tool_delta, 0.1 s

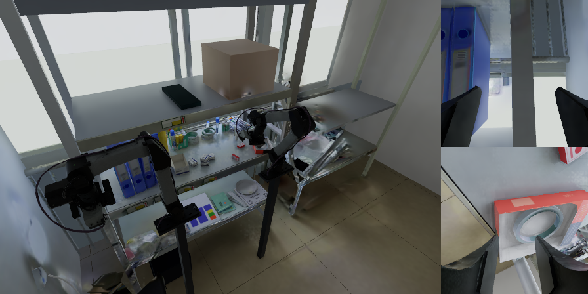R 242 828 1201, -16 94 30, -16 -33 93, 44. L -499 668 620, -27 87 40, -85 -2 -52, 87. Camera 901, 0 58 82, 100 0 0

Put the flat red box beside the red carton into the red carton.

R537513509487519524512 L500500500
